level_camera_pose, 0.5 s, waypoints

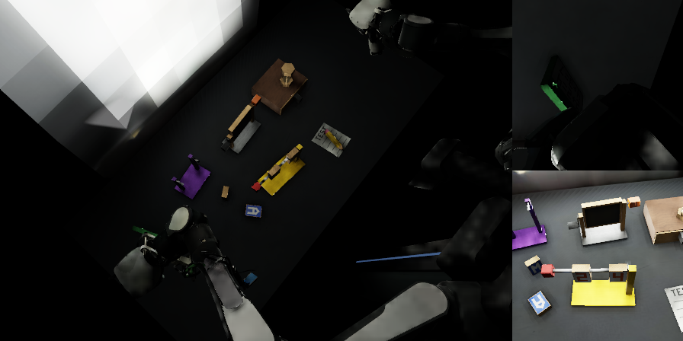R 317 820 632, -20 98 -8, -36 0 93, 53, tips -47 -111 68, -47 -33 74, -30 -74 2, -42 -74 -12, -52 -71 -29. L -285 881 28, -33 91 24, -63 -2 -78, 29, tips 11 -97 78, 11 -42 79, 18 -73 14, 36 -72 6, 55 -70 -2. Camera 1011, 0 96 29, 100 0 0
R579705408480598492464500593053t500500500i500500500m500500500r500500500l500500500 L429720257467591524437498422029t500500500i500500500m500500500r500500500l500500500

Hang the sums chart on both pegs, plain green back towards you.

R579705408481598492464500593059 L428729274461591513467499406037
